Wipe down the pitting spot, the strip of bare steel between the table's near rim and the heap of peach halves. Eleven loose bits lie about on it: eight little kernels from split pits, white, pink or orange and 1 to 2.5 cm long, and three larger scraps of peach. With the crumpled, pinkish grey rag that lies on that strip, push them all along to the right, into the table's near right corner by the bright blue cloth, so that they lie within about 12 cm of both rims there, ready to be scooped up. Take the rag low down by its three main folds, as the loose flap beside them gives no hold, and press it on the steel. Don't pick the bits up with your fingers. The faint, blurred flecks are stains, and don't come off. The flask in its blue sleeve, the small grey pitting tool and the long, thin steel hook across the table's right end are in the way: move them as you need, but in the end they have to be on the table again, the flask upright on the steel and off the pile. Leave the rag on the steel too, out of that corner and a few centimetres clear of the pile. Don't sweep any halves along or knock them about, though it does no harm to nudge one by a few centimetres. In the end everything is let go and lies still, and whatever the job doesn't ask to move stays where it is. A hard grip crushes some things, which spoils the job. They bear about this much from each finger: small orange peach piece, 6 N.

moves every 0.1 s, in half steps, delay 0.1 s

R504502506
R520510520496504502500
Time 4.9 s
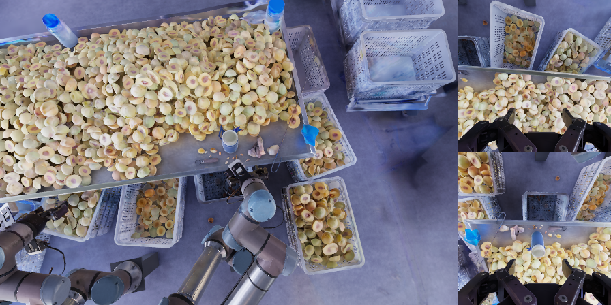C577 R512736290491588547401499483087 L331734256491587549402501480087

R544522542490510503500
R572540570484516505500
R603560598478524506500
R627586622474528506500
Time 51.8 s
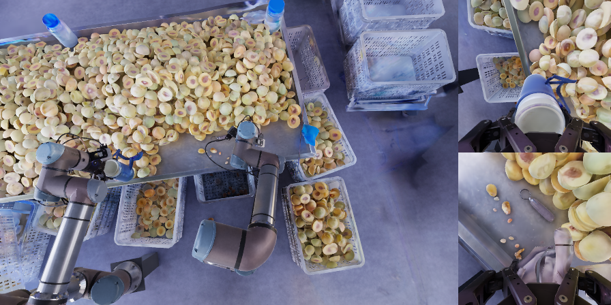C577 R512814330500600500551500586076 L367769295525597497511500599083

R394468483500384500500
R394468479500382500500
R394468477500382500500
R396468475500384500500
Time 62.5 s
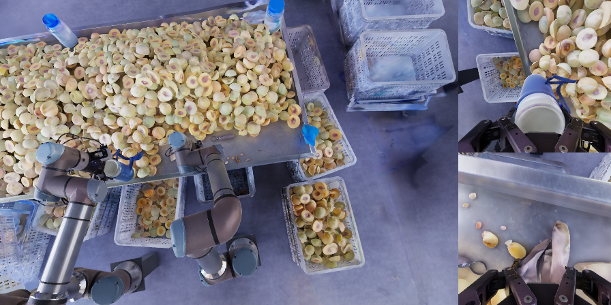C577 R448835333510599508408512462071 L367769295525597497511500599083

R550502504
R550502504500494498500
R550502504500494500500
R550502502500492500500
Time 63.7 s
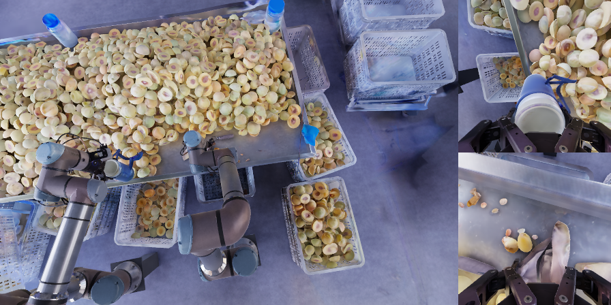C577 R464835335510599509410512458071 L367769295525597497511500599083

R550502494498518498500
R549502492498520500500
R549502490500520500500
R549502486500518500500
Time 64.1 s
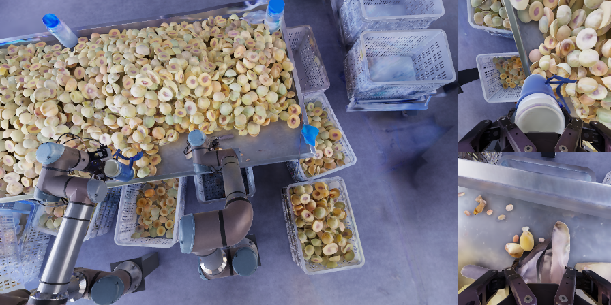C577 R470835334510599508407512464071 L367769295525597497511500599083

R549502484500516500500
R549502484500514500500
R547502484500512500500
R547502484498510498500
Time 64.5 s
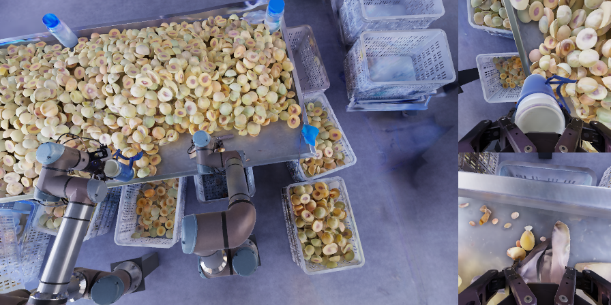C577 R476835333511599507405512470071 L367769295525597497511500599083

R547502484498508498500
R537502487
R537502489
R533502489
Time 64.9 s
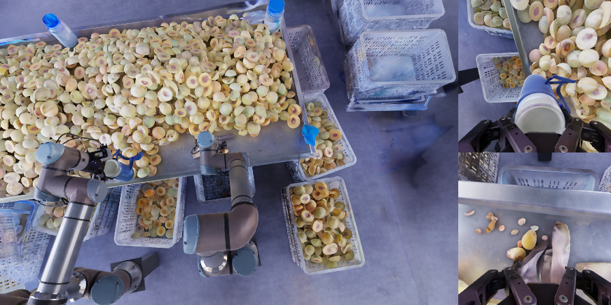C577 R480835332511599507404512473071 L367769295525597497511500599083

R531502491
R531502491
R530502493
R530502493500498500500
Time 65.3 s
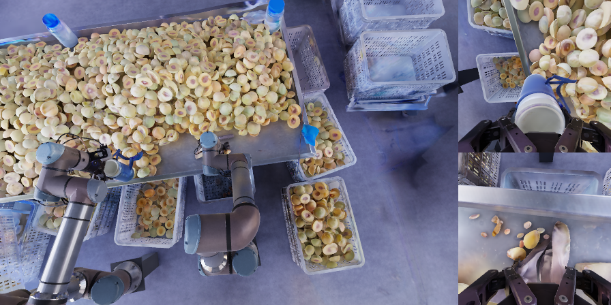C577 R484835331511599506404513474071 L367769295525597497511500599083

R528502494
R526502494
R524502494
R522502496
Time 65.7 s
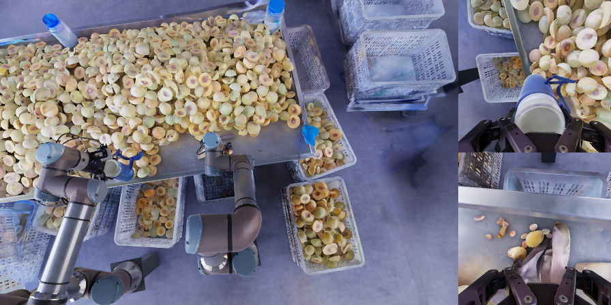C577 R486835331511599507405512473071 L367769295525597497511500599083

R520502496
R518502496
R516502497
R514502497
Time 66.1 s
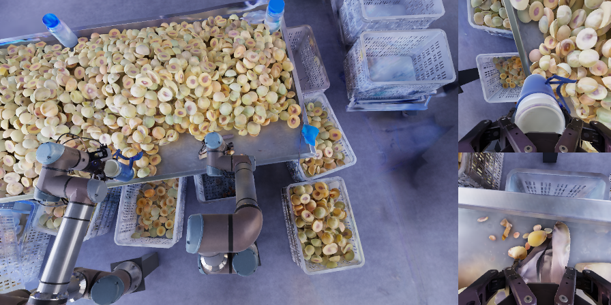C577 R488835331511599507405512473071 L367769295525597497511500599083

R512502495
R512502495
R512502497
R512502497
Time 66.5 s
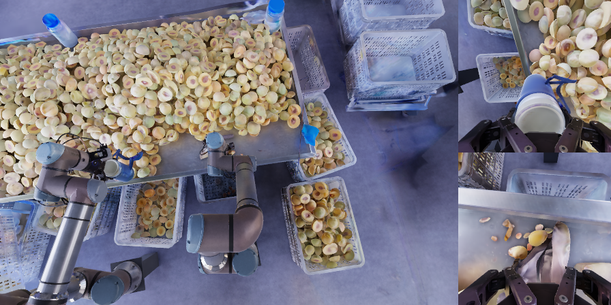C577 R490835331511599507405512473071 L367769295525597497511500599083

R512502497
R512502497
R512502497
R512502497
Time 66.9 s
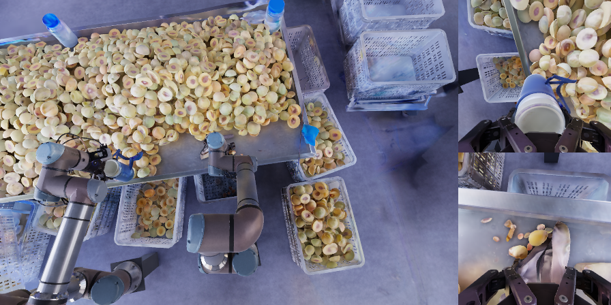C577 R491835331511599507405512473071 L367769295525597497511500599083

R512502497
R512502497
R512502495
R510502495
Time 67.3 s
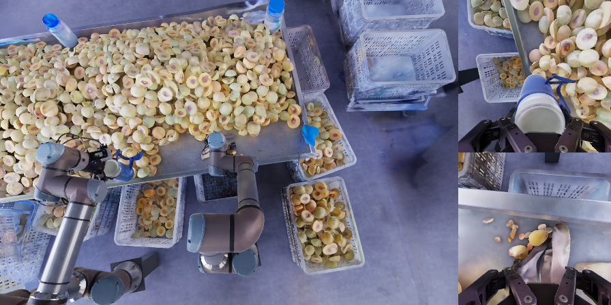C577 R492835331511599507405512473071 L367769295525597497511500599083

R508502495
R506502496
R504502496
R504502496
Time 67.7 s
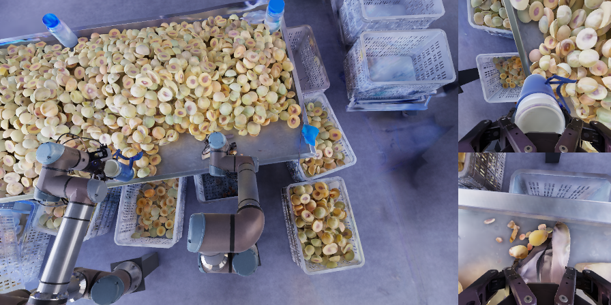C577 R492835331511599507405512473071 L367769295525597497511500599083

R504502496
R504502496
R502502496
R502502496
R502502496
R502502496
R502502496
R502502496
R502502496
R514502499
R526502500
R538502501
R546502502
R550502502
R552502502
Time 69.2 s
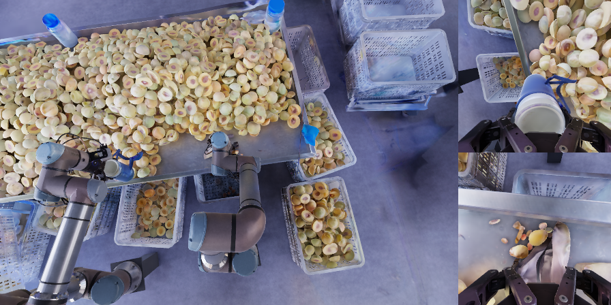C577 R496835332511599507405512473071 L367769295525597497511500599083

R552502502
R548502502
R548502502 L510500503
R548502502 L523502508500502498490
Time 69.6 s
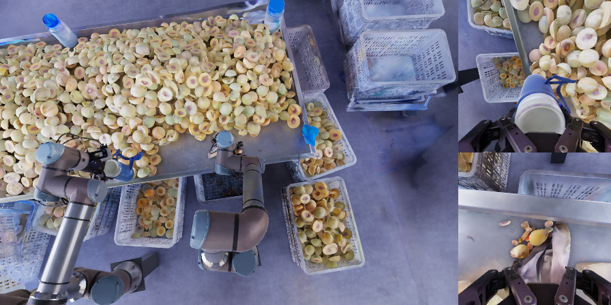C577 R502835332511599507405512473071 L367769295525597497511500599083

R550502502 L533502511
R550502502 L541504513
R550502502 L545504514500504500490
R550504504 L545504514
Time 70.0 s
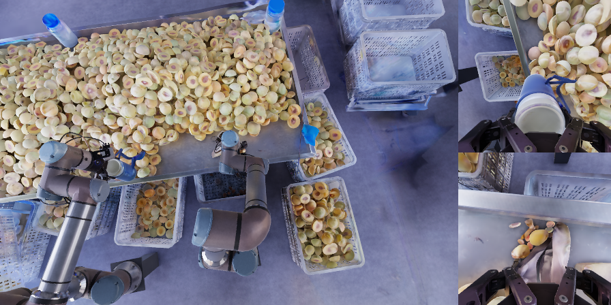C577 R508835333511599507405512473071 L371770296526597497512500599083

R550504504 L547504514
R549504504 L543502514500504500490
R549504504 L543502514
R549504504 L543502514
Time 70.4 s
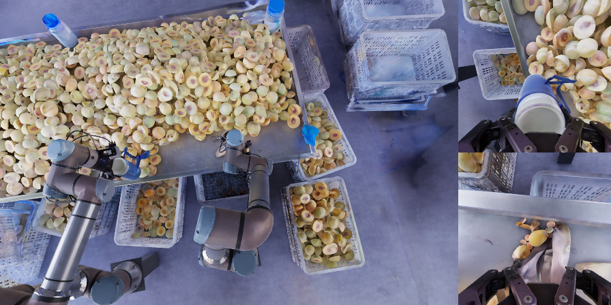C577 R513835334511599507405512473071 L377770298525597496513500599083

R550502504 L545504514500504500490
R550502504 L545504514
R552502504 L547504514
R552504504 L548504516500504500490
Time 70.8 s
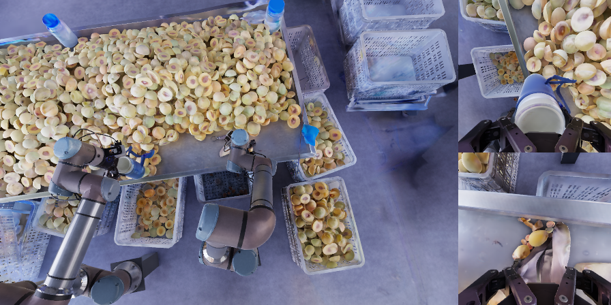C577 R518835334511599507405512473071 L381771299525597496515500599083

R552504504 L548504516
R548504502 L543504514
R548504502 L543502514500504500490
R548504502 L543502514
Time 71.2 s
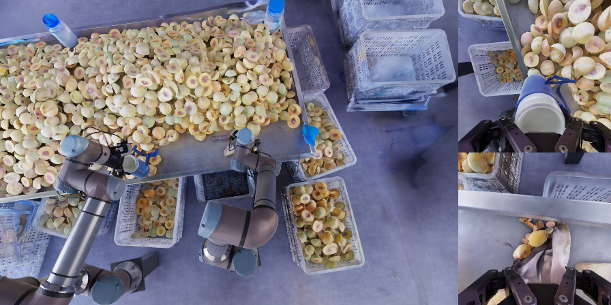C577 R525835335511599507405512473071 L387771301525597495516500599083

R549504504 L545502514
R550504504 L545504514500504500490
R550504504 L545504514
R550504504 L548504516
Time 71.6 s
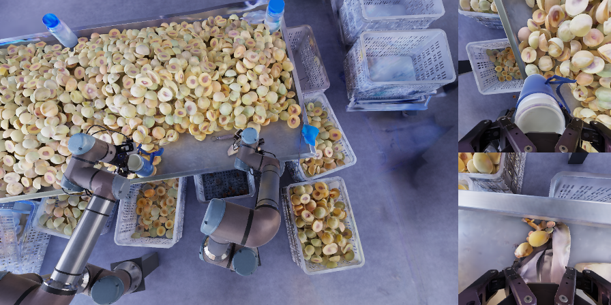C577 R531835336511599507405513473071 L393771302525597495518501598083

R550504504 L548504516502504500490
R548504502 L543504514
R548504502 L543504514
R548504502 L543504514500504500490
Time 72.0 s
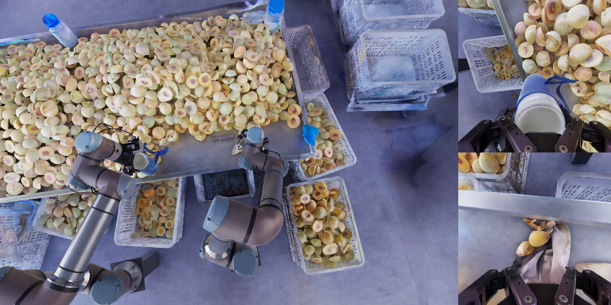C577 R536835337511599507405513473071 L398772304525597495519500598083

R548504502 L545504514
R550504502 L545502514
R550504504 L547504514500504500490
R550504504 L547504514
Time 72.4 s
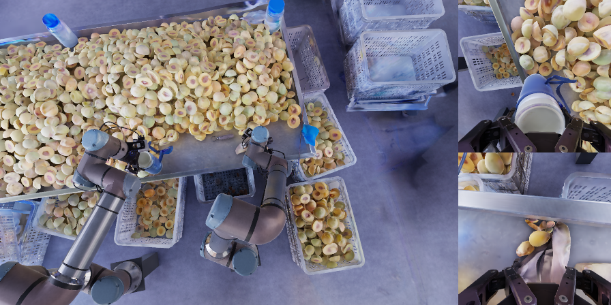C577 R542835338511599507405513473071 L403772306525597495520500598083

R550504504 L547504514
R546504502 L543502514
R548504502500498500500 L543504514500504500490
R548504502 L543504514
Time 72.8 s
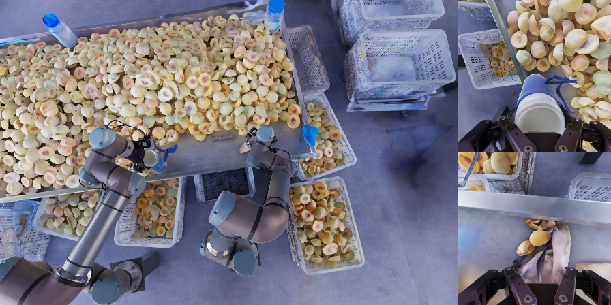C577 R548835339511599507405513473071 L409773307525597494521500598083

R548504502498496500500 L545506514
R550504504498494500500 L545508514
R550504504498494500500 L547508514500504500490
R550504504498494500500 L547508514
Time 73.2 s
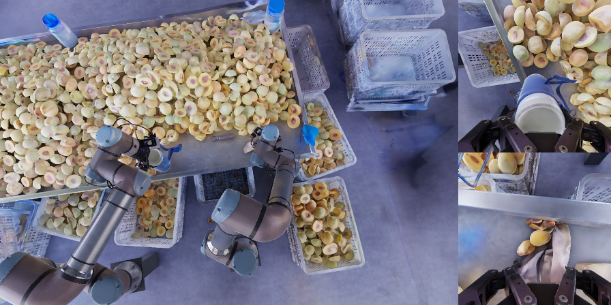C577 R553835340511599507405513471071 L414773309525597494523500597083

R550504504 L548508516
R546504502500494500500 L543506514500504500490
R546504502500492500500 L541510515
R549504504500490500500 L539514513
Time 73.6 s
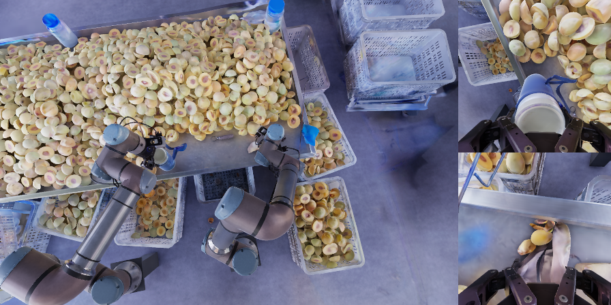C577 R559835341511599507406512468071 L419774310525597493524500597083

R549504504500488500500 L539518513
R550504504498488500500 L541522513500504500490
R550504504498486500500 L541524515
R550504504498486500500 L541524515
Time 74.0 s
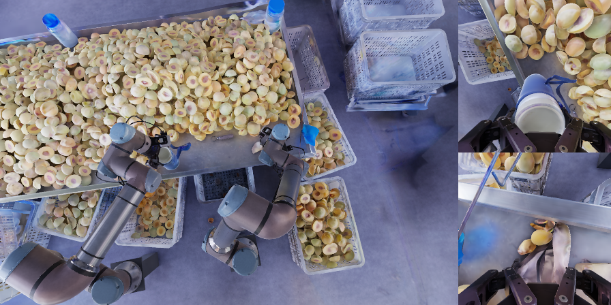C577 R565835342510599508408512464071 L424777312525597493525500597083

R550504504498486500500 L539524515
R547504504500486500500 L537522513
R545504504500488500500 L535522511502502500490
R540504503500488500500 L531522509
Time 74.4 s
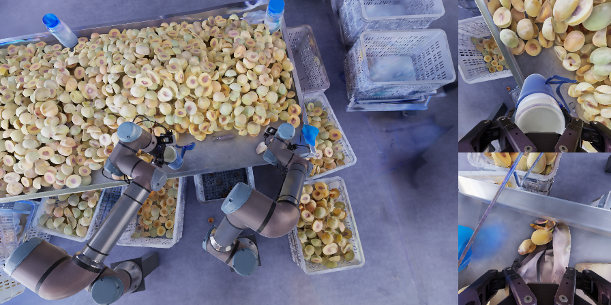C577 R570835343510599509410512458071 L428779313525597493526500597083

R536504503500488500500 L529522510
R532504501498490500500 L525522508
R530504501498490500500 L523520508500502500490
R528504502498492500500 L521520506
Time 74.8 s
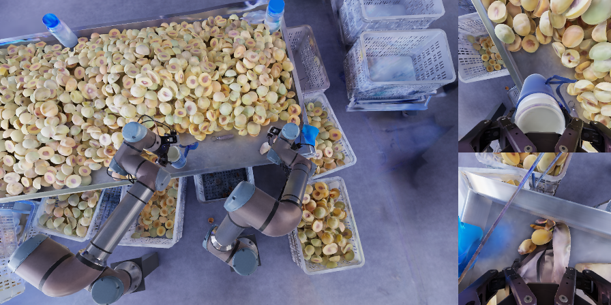C577 R574835343509599509412512454071 L432782314525597493527500596083

R524504500498492500500 L519518506
R522504500500492500500 L517514507
R520504500500494500500 L514512505
R518504500500494500500 L514512505
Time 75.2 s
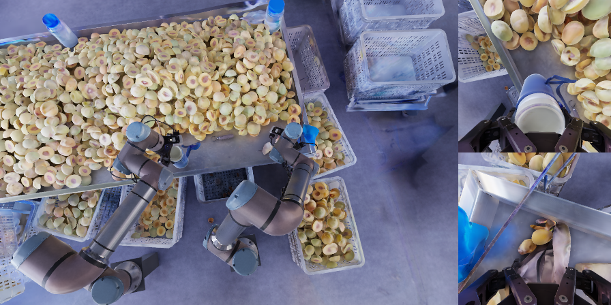C577 R577835344509599509413512452071 L433784315525597493527500596083

R518504500 L512510505
R516504499500496498500 L512510505
R514504499498496498500 L510508505
R514504499 L510508503500502500490
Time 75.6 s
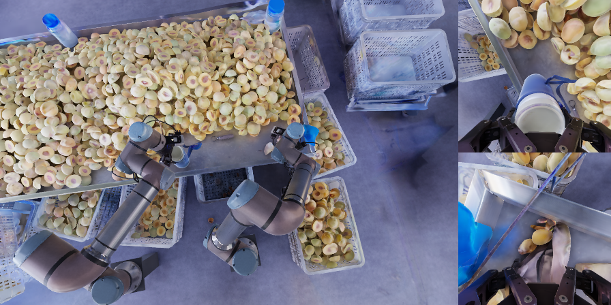C577 R579835344509599510415513450071 L435785315525597493527500596083

R514504499498496500500 L508508503
R512504497 L508506503
R512504497 L508506503
R510504497500496500500 L508506503
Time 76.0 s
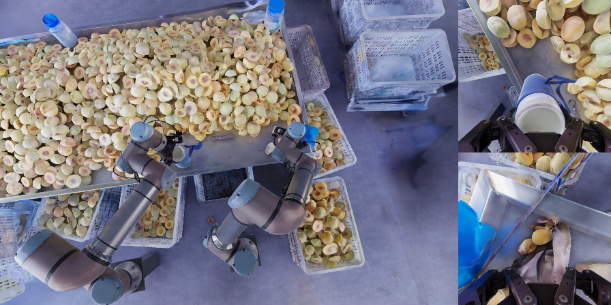C577 R580835344509599510415513448071 L436786316525597493528500596083

R510504497 L508506503
R510504497 L508506503
R510504497 L508506503
R510504499500498500500 L508506503
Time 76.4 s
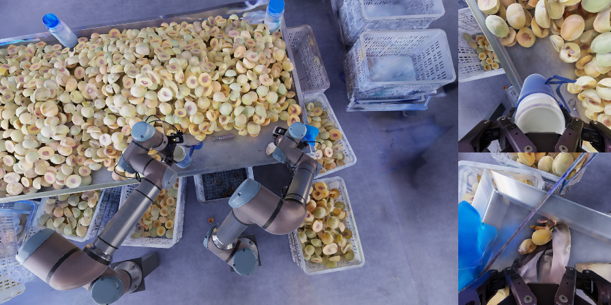C577 R581835345509599510416513447071 L436787316525597493528500596083

R510504499 L508506503
R510504499498496500500 L508506503
R508504497 L506504501
R506504498 L504502502
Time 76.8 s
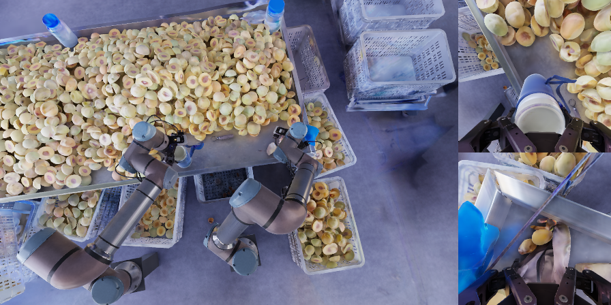C577 R582835345509599510417513446071 L437787316525597493528500596083

R504504496
R504504496
R504504496
R502504496
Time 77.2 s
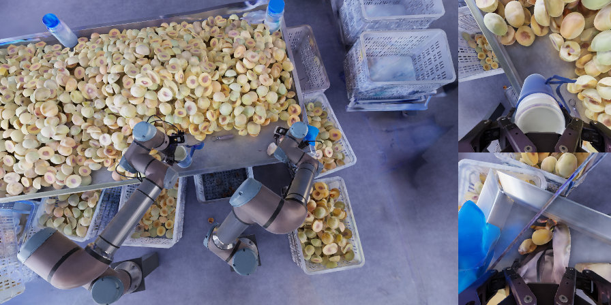C577 R583835345508599510417512445071 L438788316525597493528500596083

R502504496
R502504496
R502504496
R502504496
R502504496
R502504496
R502504496
R502504496
R502504496500498500507 L500512500
R502504498500496500507 L500524500
R502502498500492500507 L500536500
R502502500500490500507 L500546498
R500502500500490500500 L500550498
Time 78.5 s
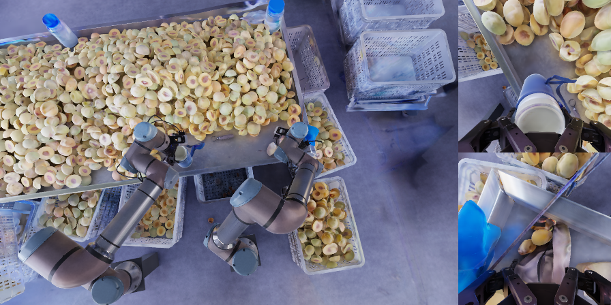C577 R583835345508599510418512444076 L438789316525597493528500596083

R502500502500490500500 L500552498
R502500502500490500500 L500552498
R502500502500490500500 L498546498
R490498501498494500500 L498540498
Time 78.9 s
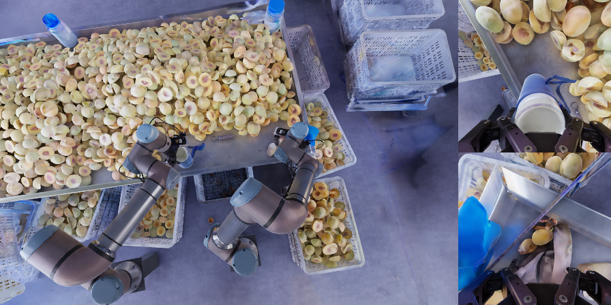C577 R583836345507599510421512440078 L438796316525597493528500596083

R478496502 L498532498
R466496501496500502500 L498528498
R464496501 L498522498
R460496499496504502500 L500516498
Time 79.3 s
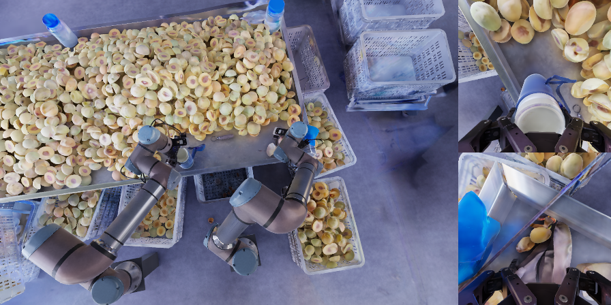C577 R580836345507599509421511439078 L438800316525597493528500596083

R458494498496506502500 L500512500
R455496496494506502500 L500510500
R453496494494506504500 L500510500
R451496494494506504500 L498508498
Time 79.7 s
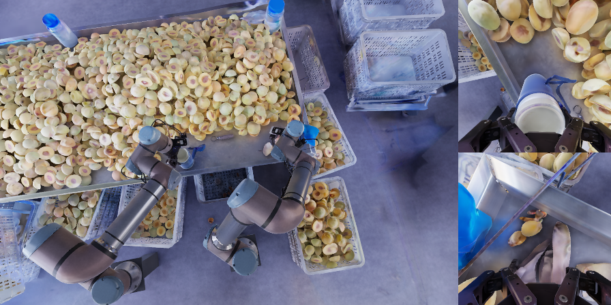C577 R575836345505600507420508441078 L438801316525597493528500596083

R451496492494506504500 L498508498
R451496492494506504500 L498508498
R457496494496506504500 L498508498
R461496495496506502500 L498506498
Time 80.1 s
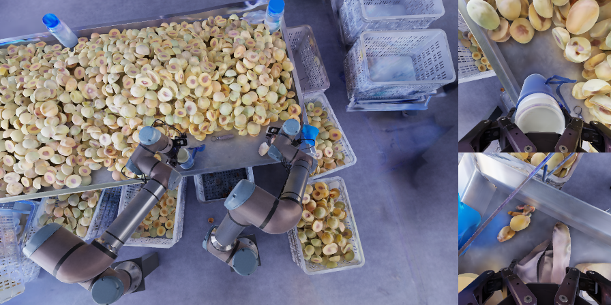C577 R569836344503600504418505442078 L438801316525597493528500596083

R463496495496506502500 L498506498
R465498495496504502500 L500504498
R467498495496504502500 L500504498
R472498496 L500504498
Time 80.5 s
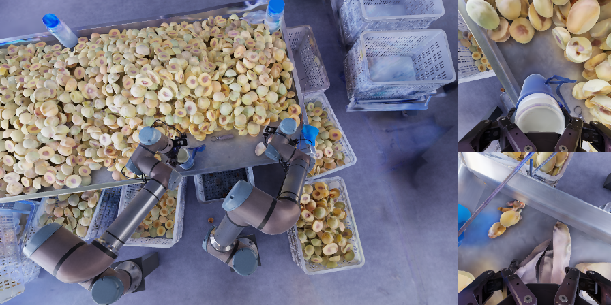C577 R565836344502600502417503444078 L438802316525597493528500596083

R474496496496504502500
R476496496
R478496498
R480496498
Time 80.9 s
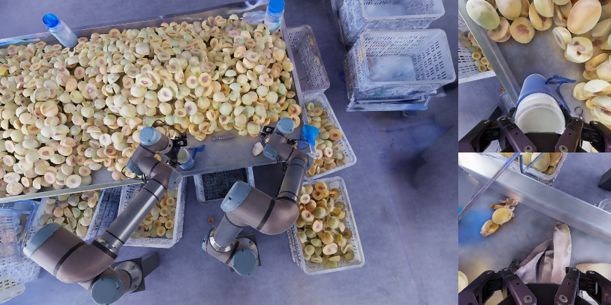C577 R562836343501600501416501445078 L438802316525597493528500596083

R482496500498502502500 L500500502
R484496497
R486496497
R488496499
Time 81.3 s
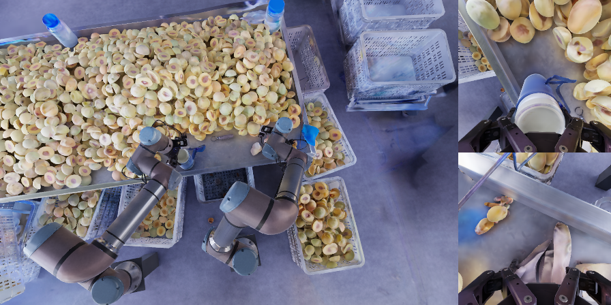C577 R559836343500600500416500446078 L438802316525597493528500596083

R490496499
R492496501
R492496499
R492496499
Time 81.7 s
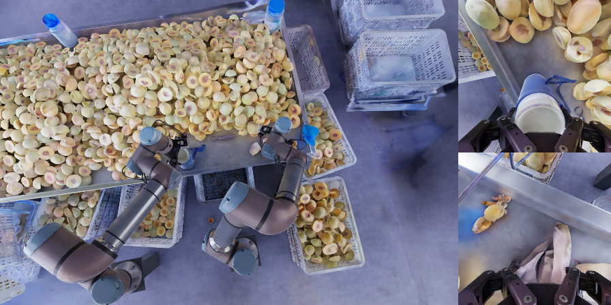C577 R558836343500600500416500446078 L438802316525597493528500596083

R492496499
R492496499
R492496499
R492496499
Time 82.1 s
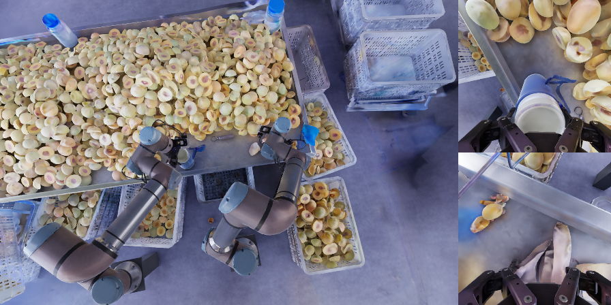C577 R557836342500600500416499446078 L438802316525597493528500596083

R492496501
R492496501
R492496501
R494496501
